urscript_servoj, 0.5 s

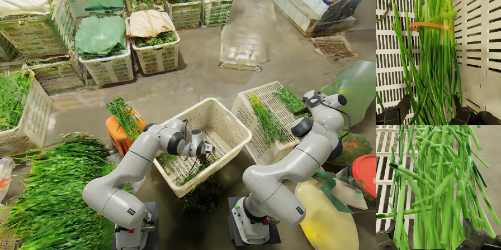R joints -53 69 15 -58 14 140 -78, 650 -834 10, 45 9 -89, 32 -95 7, 88. L joints -30 77 -13 -88 -16 156 38, 383 -126 -260, -29 -21 -93, -79 -50 36, 65. Camera -186 37 1144, 56 -3 -83, -6 -100 0
servoj([-0.9178, 1.2122, 0.2603, -1.0097, 0.2438, 2.4367, -1.3686]) # right
rq_move(0) # right
servoj([-0.5274, 1.3370, -0.2259, -1.5443, -0.2810, 2.7182, 0.6642]) # left
rq_move(67) # left

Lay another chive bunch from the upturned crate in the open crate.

servoj([-0.9292, 1.2738, 0.2941, -0.9473, 0.2622, 2.4496, -1.4103]) # right
servoj([-0.5733, 1.0637, -0.1725, -1.8014, -0.2893, 2.7360, 0.6008]) # left
